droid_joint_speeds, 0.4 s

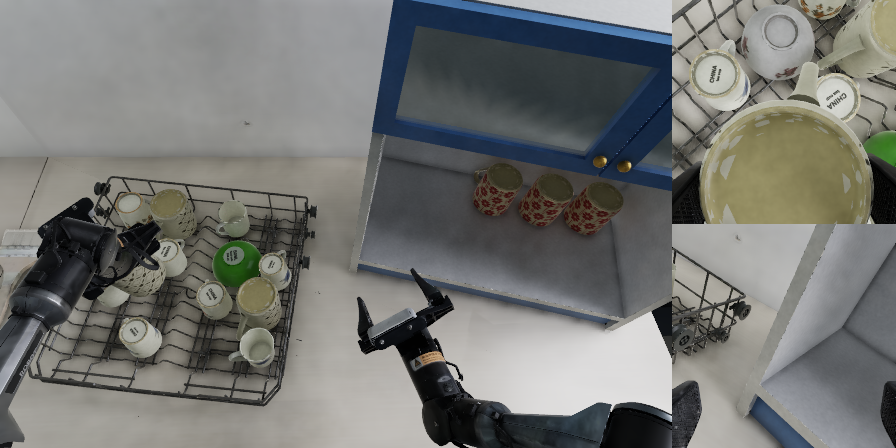R joints 54 86 -13 45 -60 -39, 290 -142 181, 95 24 -21, 31 -88 37, 99. L joints -6 90 -68 14 57 -55, 351 307 202, 35 18 -92, 65 -75 10, 81. Camera 11 -2 871, 52 -7 -85, -6 -100 4

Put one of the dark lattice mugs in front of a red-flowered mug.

[0.37, -0.14, -0.01, -0.05, 0.01, -0.15, 0.00, -0.39, 0.09, -0.14, 0.06, -0.02, -0.39, 0.36]
